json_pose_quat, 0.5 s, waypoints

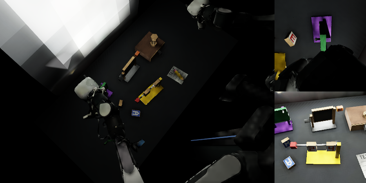R 412 -369 191, 10 19 -98, 88 -47 0, 53, tips -47 -112 68, -47 -33 74, -30 -74 2, -42 -74 -12, -52 -71 -29. L 550 253 170, 7 -33 -94, 99 11 4, 43, tips 9 -103 79, 10 -35 80, 18 -73 14, 36 -72 6, 55 -70 -2. Camera 239 317 1011, 19 -21 -96, -76 -65 0
{"right": {"position": [0.412, -0.369, 0.191], "rotation": [0.055, -0.852, -0.512, -0.090], "gripper": 0.053, "thumb": [-0.047, -0.112, 0.068], "index": [-0.047, -0.033, 0.074], "middle": [-0.030, -0.074, 0.002], "ring": [-0.042, -0.074, -0.012], "little": [-0.052, -0.071, -0.029]}, "left": {"position": [0.550, 0.253, 0.170], "rotation": [0.140, 0.661, 0.731, -0.100], "gripper": 0.043, "thumb": [0.009, -0.103, 0.079], "index": [0.010, -0.035, 0.080], "middle": [0.018, -0.073, 0.014], "ring": [0.036, -0.072, 0.006], "little": [0.055, -0.070, -0.002]}}

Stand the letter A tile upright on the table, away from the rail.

{"right": {"rotation": [0.054, -0.852, -0.512, -0.090], "gripper": 0.059, "thumb": [-0.047, -0.111, 0.068]}, "left": {"position": [0.449, 0.255, 0.140], "rotation": [0.024, 0.773, 0.625, 0.105], "gripper": 0.050, "thumb": [0.009, -0.104, 0.079]}}
